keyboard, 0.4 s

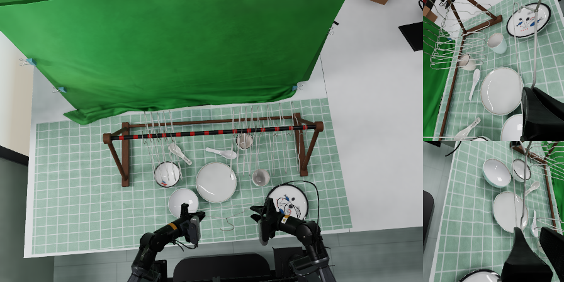R 156 1279 54, -67 68 30, -10 -48 87, 26. L -37 1301 46, 68 60 42, 9 50 -86, 2. Camera 1524, 0 97 24, 100 0 0

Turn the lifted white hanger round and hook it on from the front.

R> a21 f20 w9 e1 L> x2
